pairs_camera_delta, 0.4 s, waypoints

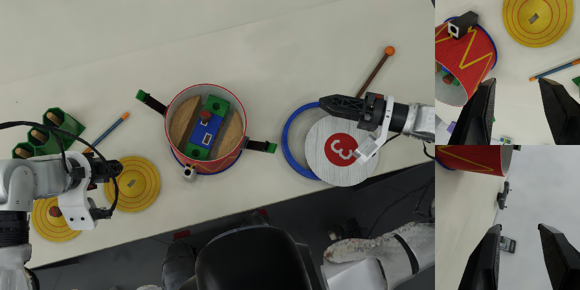R 189 -74 795, -95 -23 22, -19 -14 -97, 31. L -191 42 786, 31 -3 95, -95 9 31, 37. Camera 932, 0 -22 -98

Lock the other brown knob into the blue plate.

R: grip=+1 | L: position x=-123 y=+79 z=+67 rotation rx=-5.9 ry=-21.3 rz=-17.9 grip=+1
